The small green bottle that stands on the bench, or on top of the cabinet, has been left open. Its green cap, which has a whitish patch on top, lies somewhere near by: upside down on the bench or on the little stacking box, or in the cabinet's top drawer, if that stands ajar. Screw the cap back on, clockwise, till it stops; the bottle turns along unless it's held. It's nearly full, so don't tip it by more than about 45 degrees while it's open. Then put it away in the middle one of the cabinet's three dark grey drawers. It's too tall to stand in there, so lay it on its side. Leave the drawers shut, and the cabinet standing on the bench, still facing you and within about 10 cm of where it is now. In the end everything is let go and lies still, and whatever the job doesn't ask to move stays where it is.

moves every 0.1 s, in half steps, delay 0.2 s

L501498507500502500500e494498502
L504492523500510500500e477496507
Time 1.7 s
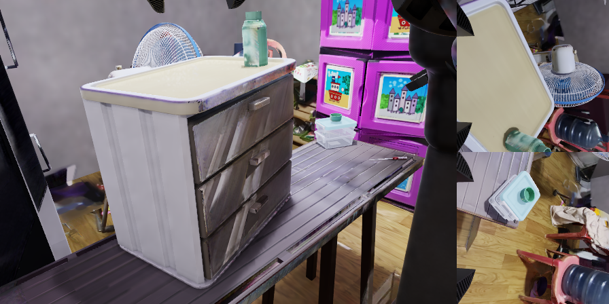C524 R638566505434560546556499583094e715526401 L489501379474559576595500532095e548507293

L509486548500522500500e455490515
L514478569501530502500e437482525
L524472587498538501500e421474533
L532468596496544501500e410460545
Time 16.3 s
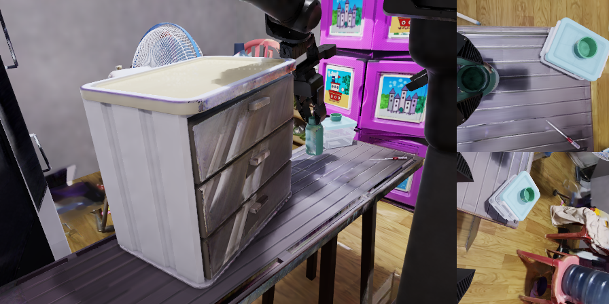C524 R638566505434560546556499583094e715526401 L562581475526595518558499419034e510480403

L500518506
L501516507
L501514507
L501512507
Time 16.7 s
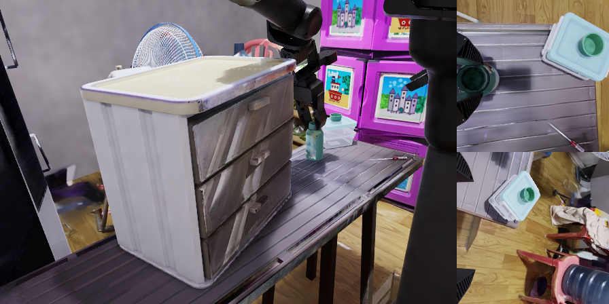C524 R638566505434560546556499583094e715526401 L562585475525595517558499419034e511483405

L501510507
L499510508
L499508508
L501506507
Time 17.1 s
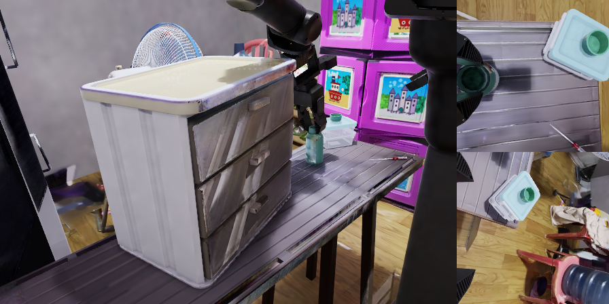C524 R638566505434560546556499583094e715526401 L562588475525595517558499419034e511485405

L501506507
L501506507
L500504506
L499504508e497514497
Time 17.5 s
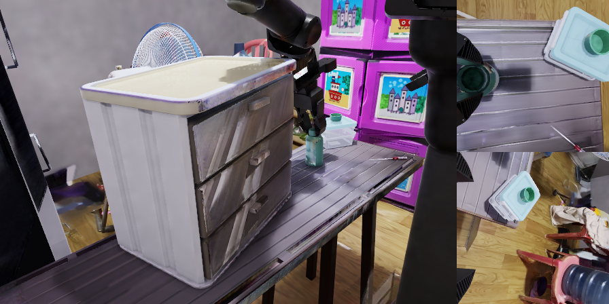C524 R638566505434560546556499583094e715526401 L562590475525595517558499419034e511486406

L499506508e499516498
L501504507
L498502507
L498502507
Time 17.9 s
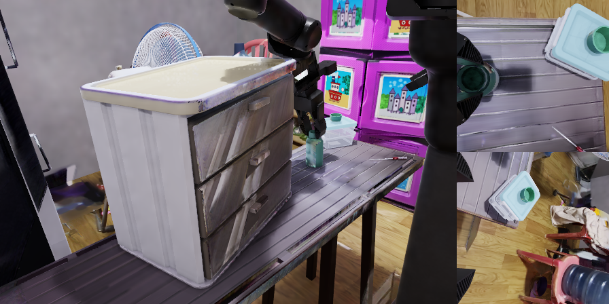C524 R638566505434560546556499583094e715526401 L562592475525595517558499419034e511488405

L498506507
L498506507
L498504507
L498504507
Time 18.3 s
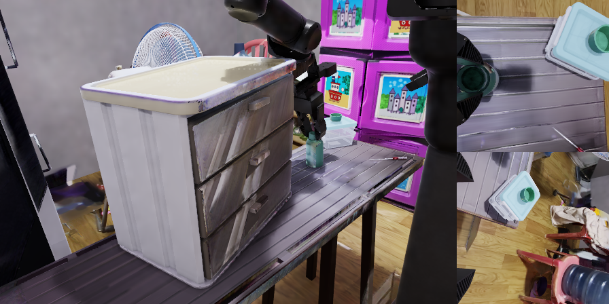C524 R638566505434560546556499583094e715526401 L562593475525595517558499419034e511489405

L497504505
L498504504
L498504504
L498504504
L498504504
L498504504
L498502504
L498502504
L498504504
L498504504
L498502504
L498502504
L498504504501500502540
L498504504501500502540
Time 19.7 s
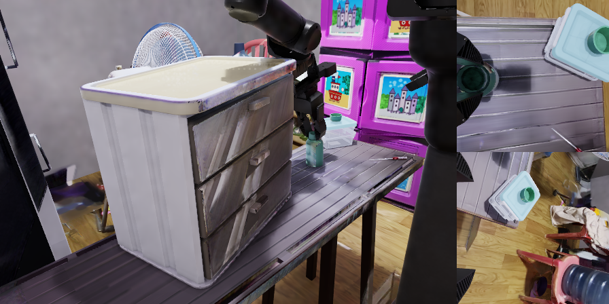C524 R638566505434560546556499583094e715526401 L562593476526595517558499419034e512489406

L498502501500500500540
L498498504500500500530
L498498504503500500517
L500498503503502500509
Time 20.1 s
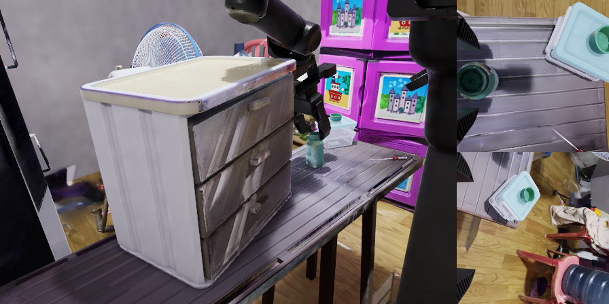C524 R638566505434560546556499583094e715526401 L562594475525595517558499419074e512490406

hold
hold
hold
hold
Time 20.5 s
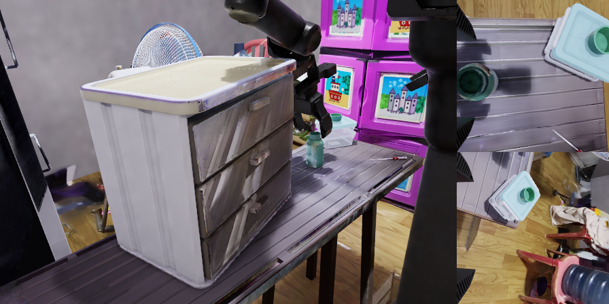C524 R638566505434560546556499583094e715526401 L562594476525595518558500418087e511489405

L498486501
L498476501
L501468502
L501468502
L501468502
L500480500
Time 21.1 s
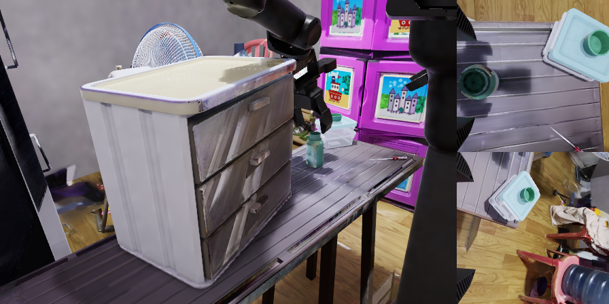C524 R638566505434560546556499583094e715526401 L562589476525595518558500418087e511487405

L500480500
L502474499
L501468502
L501468502
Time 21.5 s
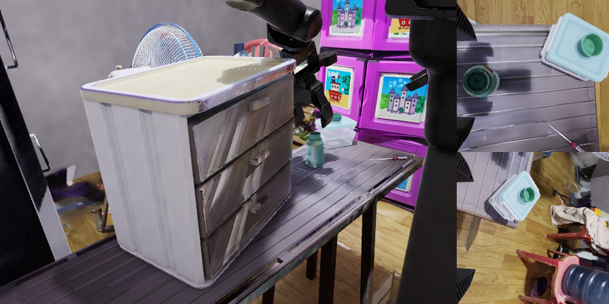C524 R638566505434560546556499583094e715526401 L562585476525595518558500418087e511484404

L500470500
L501480502
L500492500
hold
